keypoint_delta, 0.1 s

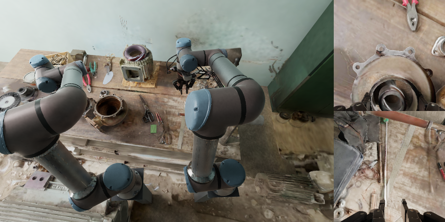R 88 866 664, 5 97 -25, -98 0 -19, 28. L -599 881 623, 7 100 -4, 96 -5 29, 72. Camera 1009, -2 85 52, 100 2 0

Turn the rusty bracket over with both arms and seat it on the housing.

R500500500504500501496500499 L498431500459503492537499516
